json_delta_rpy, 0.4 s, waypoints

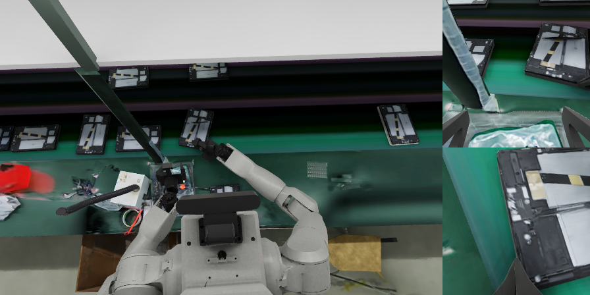R 566 81 22, 39 57 -72, 88 -47 10, 0. L 446 220 138, 90 6 -43, 5 -100 -3, 87. Camera 54 -10 1296, 38 -1 -93, -7 -100 -2

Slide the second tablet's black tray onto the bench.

{"right": {"position": {"x": 10.2, "y": -14.0, "z": 7.9}, "rotation": {"roll": -0.4, "pitch": -0.5, "yaw": 1.7}}, "left": {"position": {"x": 54.8, "y": -25.6, "z": -15.7}, "rotation": {"roll": 2.4, "pitch": 0.1, "yaw": 7.0}, "grip": 0.98}}
